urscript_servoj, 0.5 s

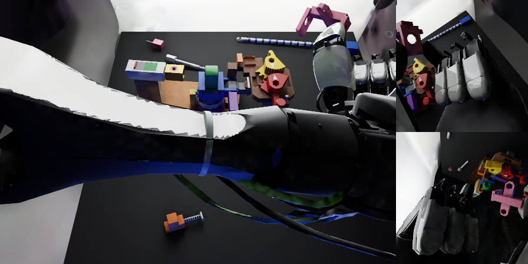R joints 9 -77 111 -133 57 59, 542 -170 200, -48 42 -77, -74 -66 10, 70, tips 38 120 70, 41 24 77, 23 74 4, 38 72 -10, 49 71 -26. L joints 18 -109 66 -111 -59 -47, 465 -138 177, 91 41 0, 25 -56 -79, 18, tips 34 -94 73, 34 -48 74, 17 -76 7, 31 -76 -4, 42 -80 -24. Camera 138 46 463, 56 0 -83, -4 -100 -3
servoj([0.1598, -1.3463, 1.9370, -2.3176, 1.0028, 1.0350]) # right
rq_move(66) # right
set_thumb([0.038, 0.120, 0.070]) # right
set_index([0.041, 0.024, 0.077]) # right
set_middle([0.023, 0.074, 0.004]) # right
set_ring([0.038, 0.072, -0.010]) # right
set_little([0.049, 0.071, -0.026]) # right
servoj([0.3155, -1.8980, 1.1501, -1.9433, -1.0228, -0.8238]) # left
rq_move(207) # left
set_thumb([0.034, -0.094, 0.073]) # left
set_index([0.034, -0.048, 0.074]) # left
set_middle([0.017, -0.076, 0.007]) # left
set_ring([0.031, -0.076, -0.004]) # left
set_little([0.042, -0.080, -0.024]) # left

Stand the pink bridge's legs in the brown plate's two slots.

rq_move(50) # right
set_index([0.041, 0.025, 0.077]) # right
set_middle([0.023, 0.074, 0.005]) # right
servoj([0.3565, -1.9906, 1.2776, -1.8759, -1.0246, -0.7814]) # left
rq_move(255) # left
